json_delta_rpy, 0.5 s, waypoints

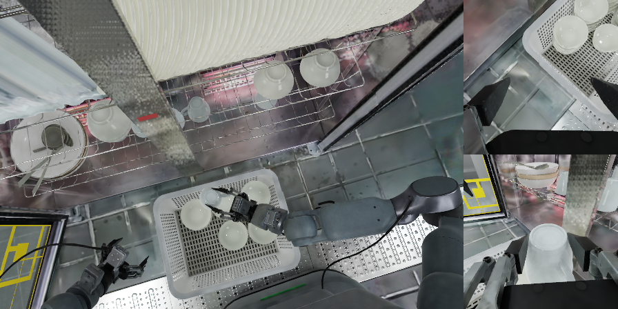R 401 129 314, 60 73 -32, 78 -63 3, 53. L 329 400 304, 34 -41 -84, -77 -64 0, 100. Camera 296 95 1318, 21 -7 -98, -32 -95 0

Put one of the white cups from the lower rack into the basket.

{"right": {"position": {"x": -127.4, "y": 123.0, "z": -77.6}, "rotation": {"roll": -3.3, "pitch": 4.4, "yaw": 17.5}, "grip": 0.12}, "left": {"position": {"x": -2.4, "y": 2.4, "z": -2.4}, "rotation": {"roll": 0.3, "pitch": 0.2, "yaw": -0.1}, "grip": 1.00}}
